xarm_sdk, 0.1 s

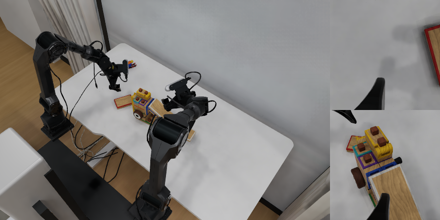R 359 -71 268, 22 78 -59, 96 -28 0, 77. L 348 279 122, 31 -2 -95, -66 -72 -20, 85. Camera -242 -561 1182, 46 40 -79, 66 -75 0
right.set_servo_cartesian([358.6, -71.0, 267.5, -179.5, -54.2, 73.6])
right.set_gripper_position(653)
left.set_servo_cartesian([348.3, 279.4, 122.2, -167.9, -13.9, -45.6])
left.set_gripper_position(728)

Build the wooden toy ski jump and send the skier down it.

right.set_servo_cartesian([358.6, -71.0, 267.5, -179.5, -54.2, 73.7])
right.set_gripper_position(658)
left.set_servo_cartesian([331.1, 295.0, 98.0, -166.3, -22.9, -36.8])
left.set_gripper_position(727)
